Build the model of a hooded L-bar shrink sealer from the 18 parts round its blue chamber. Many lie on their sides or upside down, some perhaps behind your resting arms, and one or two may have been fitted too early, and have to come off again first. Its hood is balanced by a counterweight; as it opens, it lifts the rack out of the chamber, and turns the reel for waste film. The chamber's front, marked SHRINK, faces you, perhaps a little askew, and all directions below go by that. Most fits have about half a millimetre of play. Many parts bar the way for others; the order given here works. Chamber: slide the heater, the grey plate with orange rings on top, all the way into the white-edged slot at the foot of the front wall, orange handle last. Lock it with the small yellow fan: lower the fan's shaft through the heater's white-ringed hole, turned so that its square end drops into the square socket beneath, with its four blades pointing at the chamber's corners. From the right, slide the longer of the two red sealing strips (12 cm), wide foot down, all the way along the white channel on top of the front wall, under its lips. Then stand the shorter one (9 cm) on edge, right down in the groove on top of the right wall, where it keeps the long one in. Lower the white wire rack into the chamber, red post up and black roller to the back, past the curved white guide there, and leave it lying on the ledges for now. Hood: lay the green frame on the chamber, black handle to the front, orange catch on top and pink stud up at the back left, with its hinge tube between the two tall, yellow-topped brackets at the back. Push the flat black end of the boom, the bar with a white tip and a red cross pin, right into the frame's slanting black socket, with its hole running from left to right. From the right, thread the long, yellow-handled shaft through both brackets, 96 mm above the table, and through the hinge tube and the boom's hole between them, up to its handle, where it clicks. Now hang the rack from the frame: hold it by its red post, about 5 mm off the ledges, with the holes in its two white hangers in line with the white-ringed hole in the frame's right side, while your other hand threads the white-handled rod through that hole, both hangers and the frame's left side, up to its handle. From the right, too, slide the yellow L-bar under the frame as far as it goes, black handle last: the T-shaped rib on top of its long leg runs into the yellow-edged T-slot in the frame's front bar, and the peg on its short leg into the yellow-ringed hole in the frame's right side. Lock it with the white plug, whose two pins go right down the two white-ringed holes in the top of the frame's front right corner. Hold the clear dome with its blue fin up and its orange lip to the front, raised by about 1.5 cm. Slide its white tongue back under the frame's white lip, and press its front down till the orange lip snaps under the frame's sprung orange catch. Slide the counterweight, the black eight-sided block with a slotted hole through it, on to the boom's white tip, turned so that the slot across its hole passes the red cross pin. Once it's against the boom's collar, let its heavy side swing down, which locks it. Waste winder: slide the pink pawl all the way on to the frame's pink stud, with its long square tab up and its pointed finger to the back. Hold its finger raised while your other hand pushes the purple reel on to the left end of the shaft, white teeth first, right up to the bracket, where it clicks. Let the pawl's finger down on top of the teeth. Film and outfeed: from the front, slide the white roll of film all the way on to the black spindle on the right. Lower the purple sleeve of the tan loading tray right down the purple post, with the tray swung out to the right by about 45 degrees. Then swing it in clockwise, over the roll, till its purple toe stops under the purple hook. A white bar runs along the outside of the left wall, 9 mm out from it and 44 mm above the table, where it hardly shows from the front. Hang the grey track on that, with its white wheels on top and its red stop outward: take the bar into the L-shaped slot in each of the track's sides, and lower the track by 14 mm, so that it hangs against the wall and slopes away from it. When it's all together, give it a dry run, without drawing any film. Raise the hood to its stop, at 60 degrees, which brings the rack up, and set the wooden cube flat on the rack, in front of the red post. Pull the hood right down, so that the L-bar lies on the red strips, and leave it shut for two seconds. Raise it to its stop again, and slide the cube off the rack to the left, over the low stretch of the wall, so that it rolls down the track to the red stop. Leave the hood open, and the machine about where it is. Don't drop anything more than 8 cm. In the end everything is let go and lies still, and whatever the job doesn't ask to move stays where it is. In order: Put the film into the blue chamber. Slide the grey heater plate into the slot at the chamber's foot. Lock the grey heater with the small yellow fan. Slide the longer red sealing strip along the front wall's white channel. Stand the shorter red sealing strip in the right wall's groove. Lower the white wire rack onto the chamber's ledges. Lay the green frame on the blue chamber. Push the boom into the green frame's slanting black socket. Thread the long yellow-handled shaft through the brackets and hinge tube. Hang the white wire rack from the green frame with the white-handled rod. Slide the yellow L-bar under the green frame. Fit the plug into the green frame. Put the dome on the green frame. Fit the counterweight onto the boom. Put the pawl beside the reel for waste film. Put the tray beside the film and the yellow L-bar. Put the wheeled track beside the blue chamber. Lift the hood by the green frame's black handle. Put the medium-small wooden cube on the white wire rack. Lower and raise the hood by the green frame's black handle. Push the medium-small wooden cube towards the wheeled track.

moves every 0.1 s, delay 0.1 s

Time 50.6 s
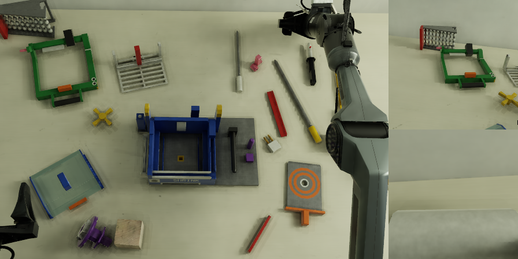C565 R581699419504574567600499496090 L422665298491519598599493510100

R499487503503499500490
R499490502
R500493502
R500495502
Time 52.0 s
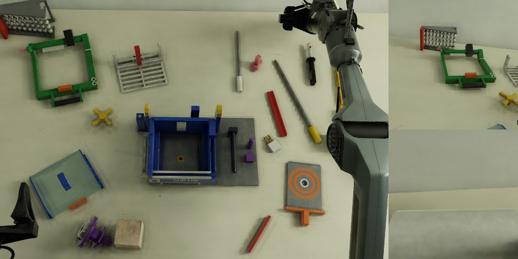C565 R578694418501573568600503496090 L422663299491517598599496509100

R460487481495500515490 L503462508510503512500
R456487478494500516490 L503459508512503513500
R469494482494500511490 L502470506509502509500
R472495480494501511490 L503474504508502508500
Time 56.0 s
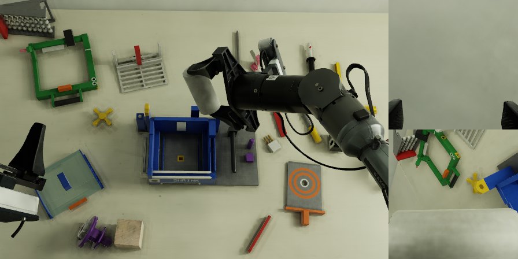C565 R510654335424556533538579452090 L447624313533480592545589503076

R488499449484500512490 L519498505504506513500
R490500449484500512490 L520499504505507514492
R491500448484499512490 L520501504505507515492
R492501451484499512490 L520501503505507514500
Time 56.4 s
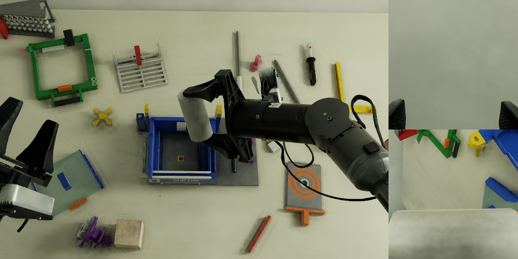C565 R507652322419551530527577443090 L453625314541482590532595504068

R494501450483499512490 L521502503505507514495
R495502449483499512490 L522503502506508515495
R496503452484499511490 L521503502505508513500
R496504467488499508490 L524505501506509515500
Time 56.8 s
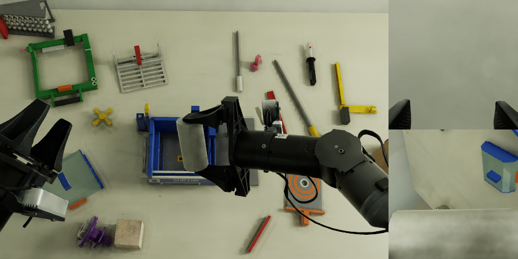C565 R506650309414543525516572433090 L459627315550486585516598507064

R496504480491498504490 L527507500507511517500
R497504489494498502490 L529509499508512519493
R497505491495497501490 L530509498509513519493
R498505491496497501490 L531509497510514518500
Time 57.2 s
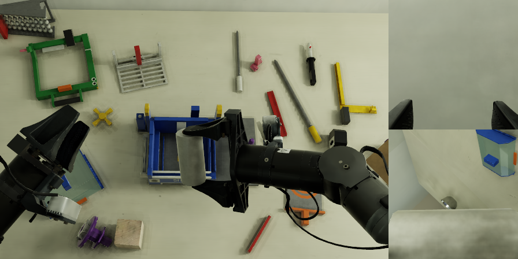C565 R506650306412541525514570430090 L467632314562491578497599513057

R498505491496497501490 L531509496510515517500
R498505492496497500490 L530509495510515517500
R498504495497498500490 L530509494511515516500
R499503497 L530509493511516516500
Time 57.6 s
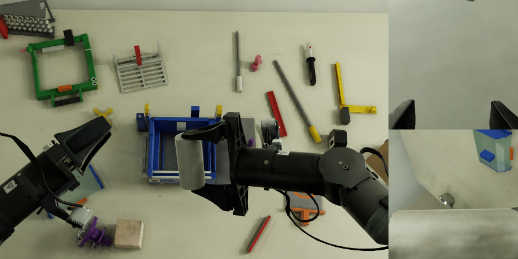C565 R505650304411541521514568428090 L478637312576499565479594527057

R500503499 L529509493512516515500
R500503500 L529508492512517514500
R500502500 L528508491512517513500
L519504494509512509500
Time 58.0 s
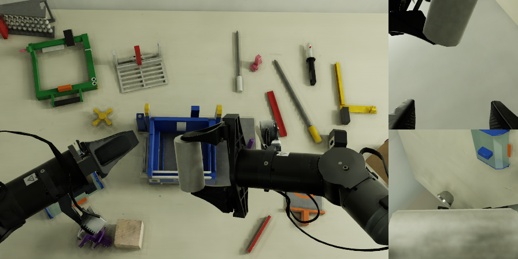C565 R505651303411541521515568428090 L486641310585505552471587540057

R500502501 L517503494508511507500
L517504494508511507500
L517504494508511507500
L512502496506508504500
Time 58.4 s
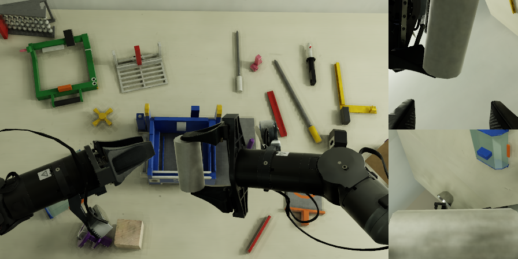C565 R505651304411541521515567428090 L490643308590509542469580551057

L510501497505507503500
L510501497504507503500
L510502496504507503500
L510502496505507503500
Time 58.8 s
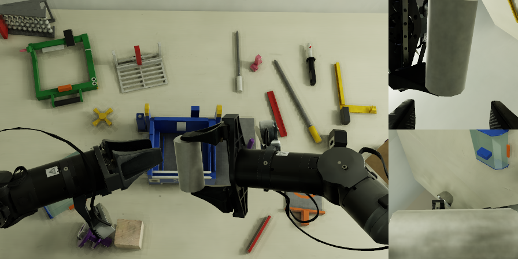C565 R505651304411541521515567428090 L493645306593511535469576558057

L510502496505507503500
L510502496505506503500
L507500498503504502500
L505499499501503500500
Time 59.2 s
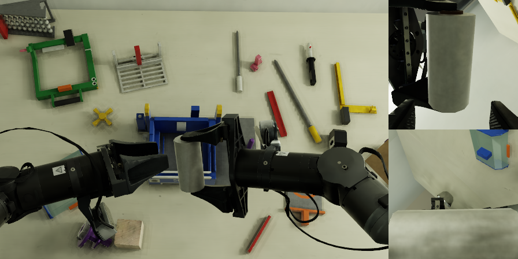C565 R505651304411542521515567428090 L495646305594512531470572562057

L503498500
L503498500
L502498501
L502498501
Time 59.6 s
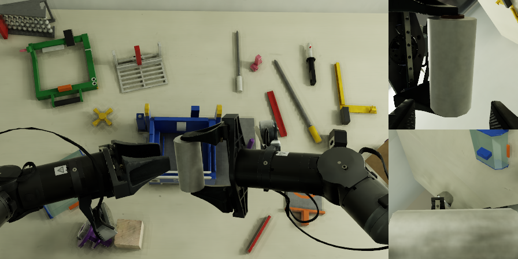C565 R505651304411542521515567428090 L495646305595512530471572563057

L502498501
hold
hold
hold
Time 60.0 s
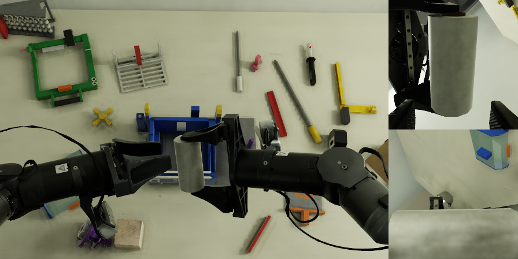C565 R505651304411542521515567428090 L496646305595512530471572563057

hold
L505500502
L510501506500500501500
L516501509
L517502512500499502500
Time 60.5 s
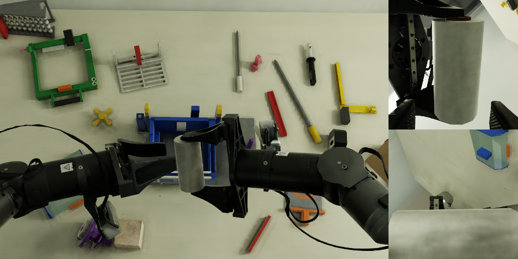C565 R505651304411542521515567428090 L499646305595512527473572564057

L515502511
L510502509
L508502508
L507502507
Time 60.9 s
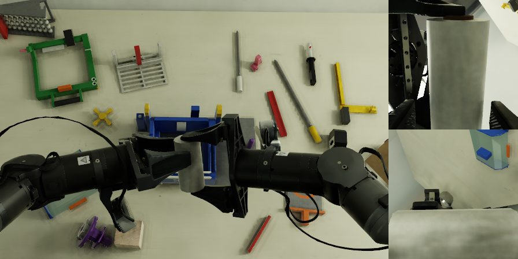C565 R505651304411542521515567428090 L504646307595513527472572564057

L507502507
L506502506
L506502506
L506502506
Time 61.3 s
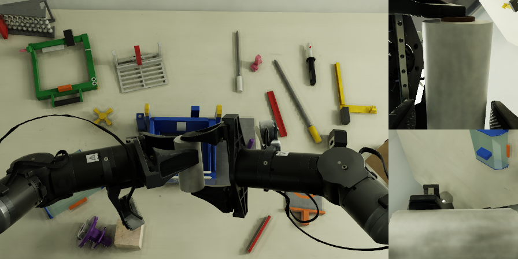C565 R505651304411542521515567428090 L507647308595513527472572564057

L505501506
L502501505499498501491
L500501505499498501491
L499501504499498501495
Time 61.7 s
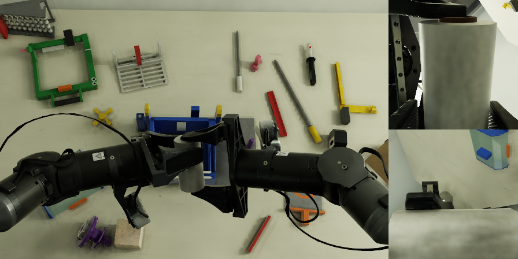C565 R505651304411542521515567428090 L508647309595513527472572564049

L499501503
L499502502
L499502502
L499501502500499500490
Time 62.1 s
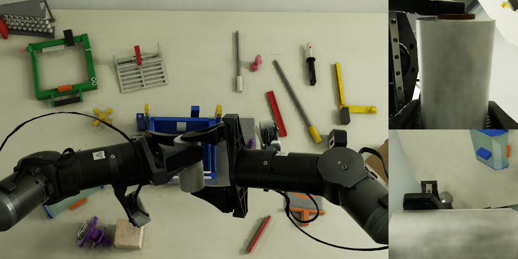C565 R505651304411542521515567428090 L508647309595514528471572563046

L499500501500499500490
L499500501500500500495
hold
hold
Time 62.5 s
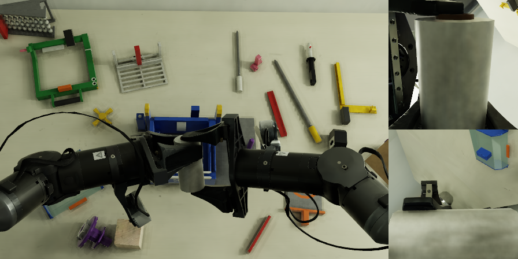C565 R505651304411542521515567428090 L508647309595514528471572563041

hold
L500500500500500500460
L500500500500500500460
L500500500500500500460
hold
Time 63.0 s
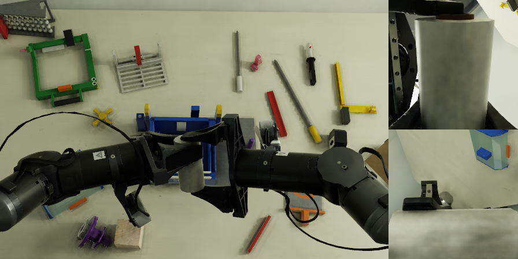C565 R505651304411542521515567428090 L508647309595514528471572563040

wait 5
R500500500500500500514
R500500500500500500511
R500500500500500500509
hold
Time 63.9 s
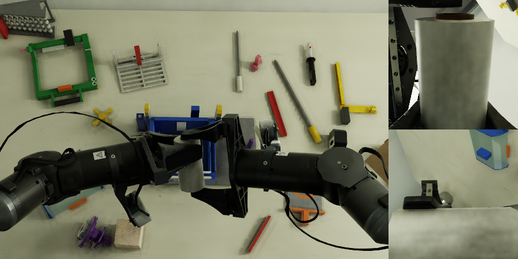C565 R505651304411542521515567428099 L508647310595515528470572563040

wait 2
R509496498
R516493497
R520491496
R515493496
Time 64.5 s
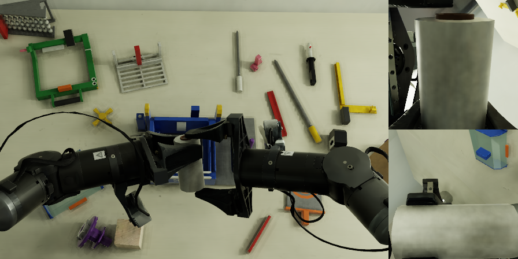C565 R509649303411542520515568428099 L508647310595515528470572563040

R513495496
R512495496500501500500
R512495496
R511495496
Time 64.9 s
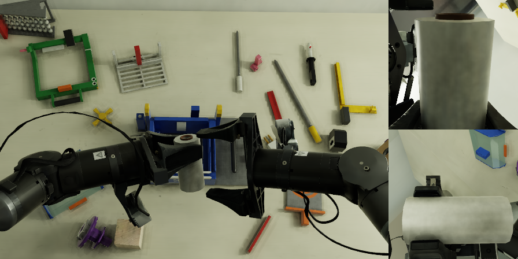C565 R512647302411541521515568429099 L508647310595515528470572563040

R511497496
R510497496
R510497496
R508498496
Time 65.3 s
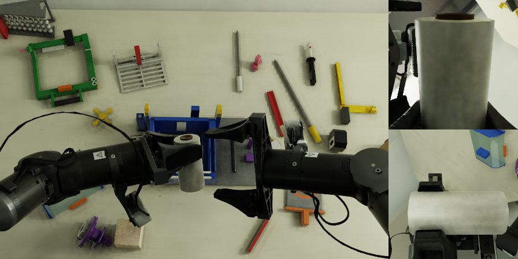C565 R515646302411541521515568429099 L508647310595515528470572563040

R505499497
R503499498
R503500499
R503500499
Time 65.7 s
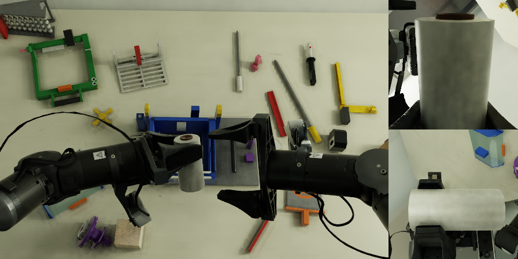C565 R515646301411541521515568428099 L508647310595515528470572563040

R502500499
R502500499
R501501499
hold
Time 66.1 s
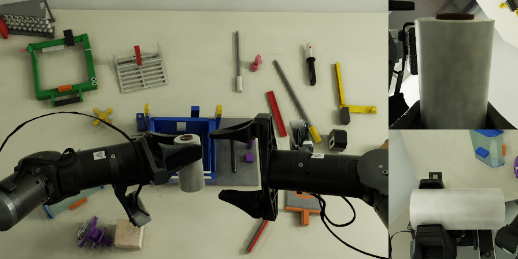C565 R516646301411541521515568428099 L508647309595515528470572563040

hold
hold
R499499496503498498500
R499498493506496496500
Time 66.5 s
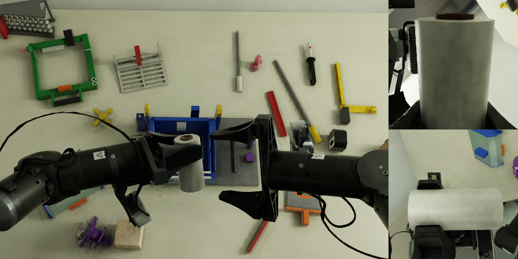C565 R516646301412542521516568429099 L508647309595515528470572563040

R500497489512494493500
R500496486517491491500
R501494486520490490493 L506499506499500500490
R502494487522490489493 L513498511498499499490
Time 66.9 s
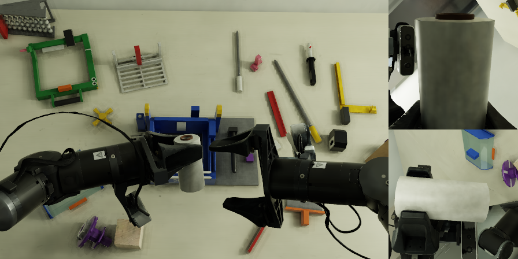C565 R517646296414547519527574439096 L508647310595514528471572563040

R503493489522490489489 L512506516493496500490
R503493491523490489492 L508516519489492501490
R504494494523490489489 L512522513485494500490
R505495496523490489492 L519523507483497497490
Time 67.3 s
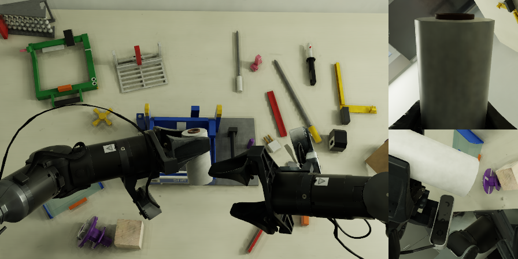C565 R518646291418554518544580459082 L512650314594517531468577555040

R505496498522490488488 L521523498482498497490
R505497499522490488492 L520524492481498497490
R505498502522490487488 L512516494487498499490
R505500504522490487492 L505511498492498500490
